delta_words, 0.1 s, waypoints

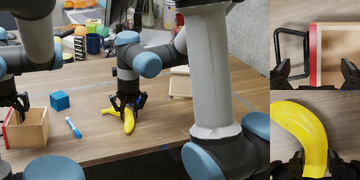R -19 684 1064, 1 100 -1, 98 0 20, 31. L -403 636 961, 0 100 0, 100 0 6, 74. Camera 714, 0 48 88, 100 0 0

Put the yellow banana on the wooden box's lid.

R right 1 up 24 away 2 tipaway 0 close 11 L up 16 away 1 tipaway 0 open 10
